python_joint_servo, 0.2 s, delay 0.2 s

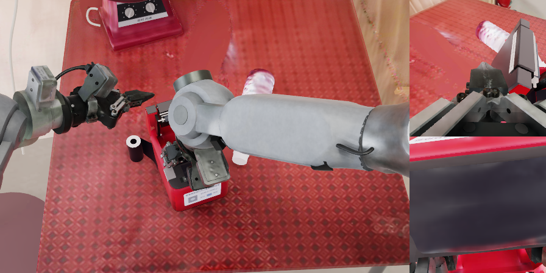R joints -139 -80 83 73 -25 31 -38, 611 26 42, 31 9 -95, -30 95 0, 58. L joints 11 -54 12 -70 -34 23 46, 687 90 152, 47 -78 -43, -86 -52 0, 0. Camera 113 20 914, 53 -3 -85, -5 -100 0
right.servo_j([-2.423, -1.402, 1.457, 1.267, -0.431, 0.533, -0.666])
right.gripper.move(0.058)
left.servo_j([0.185, -0.950, 0.205, -1.227, -0.602, 0.394, 0.805])
left.gripper.move(0.000)

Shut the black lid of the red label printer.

right.servo_j([-2.339, -1.374, 1.482, 1.314, -0.366, 0.577, -0.714])
right.gripper.move(0.046)
